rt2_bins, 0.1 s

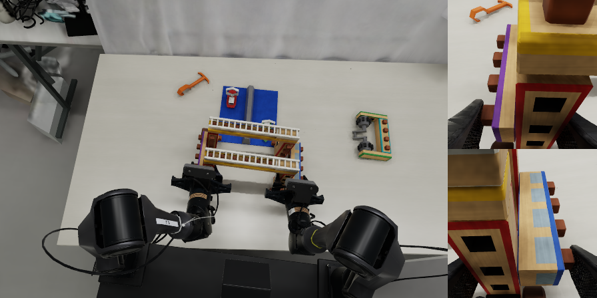R 265 -147 76, 87 6 -48, 2 -100 -9, 74. L 262 112 96, 85 6 -52, 1 -99 -10, 58. Camera -38 35 950, 39 3 -92, 11 -99 2

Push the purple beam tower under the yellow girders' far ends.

0 128 129 128 127 128 128 168 128 129 127 127 128 129 209
